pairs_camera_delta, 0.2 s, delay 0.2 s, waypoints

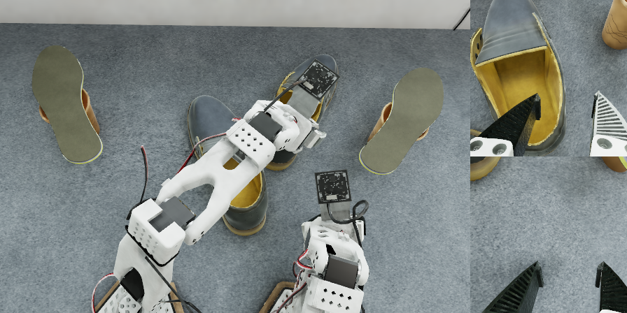R 152 88 510, 18 -19 97, 97 -13 -21, 40. L 107 -46 514, 43 -14 89, 73 63 -26, 39. Camera 549, 4 -42 -91

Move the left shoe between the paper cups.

R: position x=+0 y=-1 z=+0 rotation rx=+0.3 ry=+0.1 rz=+0.0 grip=-1 | L: position x=+19 y=+8 z=+47 grip=-11
